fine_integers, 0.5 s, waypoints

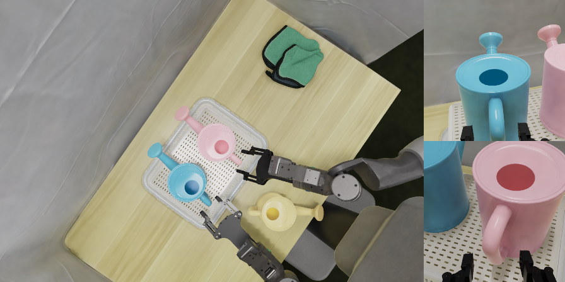R 369 14 177, 83 32 -46, 36 -93 -1, 45. L 370 155 201, 97 -17 -16, -17 -99 0, 45. Camera 442 52 1042, 3 -4 -100, -81 -58 0
36857,1394,17722,-24933,-4538,-15074,4493,37003,15483,20107,23029,-1954,19586,4512

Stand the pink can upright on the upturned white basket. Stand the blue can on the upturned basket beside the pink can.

34164,668,17464,-24126,-5299,-15337,4562,34289,15887,19804,22694,-1955,19977,4557
